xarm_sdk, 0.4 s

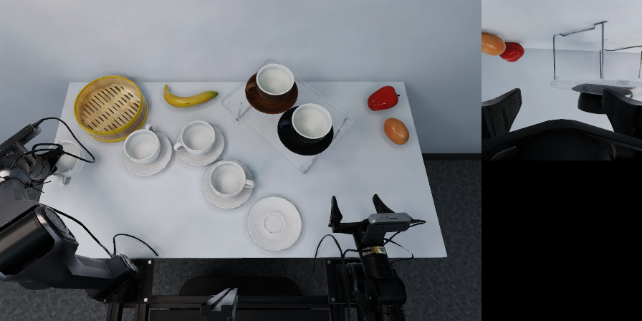R 180 -291 144, 95 2 -31, -4 100 -4, 99. L 275 532 111, 26 27 -93, -73 69 0, 8. Camera -6 -1 881, 37 0 -93, 0 -100 0
right.set_servo_cartesian([179.6, -291.4, 143.9, -173.3, 71.7, -171.6])
right.set_gripper_position(847)
left.set_servo_cartesian([275.4, 532.0, 110.9, -180.0, 21.9, -133.5])
left.set_gripper_position(64)

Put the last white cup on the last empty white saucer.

right.set_servo_cartesian([179.6, -291.6, 144.1, -172.9, 71.7, -171.1])
right.set_gripper_position(850)
left.set_servo_cartesian([267.7, 484.1, 114.4, -182.3, 22.0, -139.7])
left.set_gripper_position(0)
